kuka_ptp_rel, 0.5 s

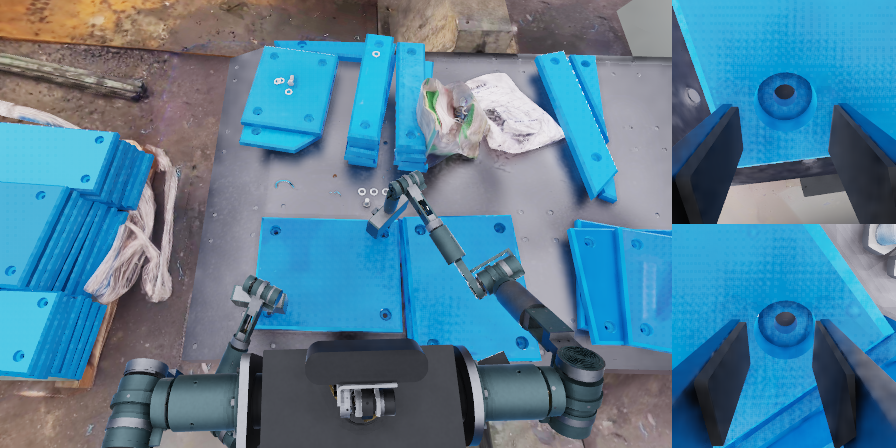R joints -51 92 59 -56 18 93 -18, 512 -142 76, -4 1 -100, 70 -71 -3, 30. L joints -70 -102 131 -123 23 116 -17, 248 249 92, -5 1 -100, -20 -98 0, 41. Camera 27 42 1396, 36 -2 -93, -3 -100 1

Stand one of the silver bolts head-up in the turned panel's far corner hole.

R: PTP_REL {A1 -4.57, A2 2.81, A3 11.21, A4 -2.56, A5 -7.15, A6 -20.77, A7 8.34}
R: GRIP(30.0)
L: GRIP(40.0)
